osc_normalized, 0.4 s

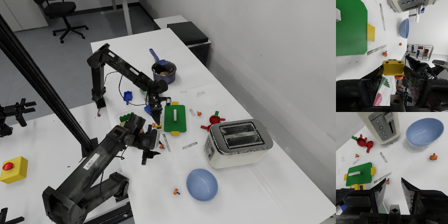R 219 -231 111, 62 -11 -78, -49 -83 -27, 37. L 266 -95 100, -16 -87 -47, -10 -46 88, 54. Camera 123 -568 798, 24 58 -78, 92 -39 0

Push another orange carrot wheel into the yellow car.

[-0.010, -0.267, -0.094, -0.097, 0.033, -0.151, 0.11, 0.003, -0.002, 0.004, 0.000, 0.000, 0.000, 0.69]
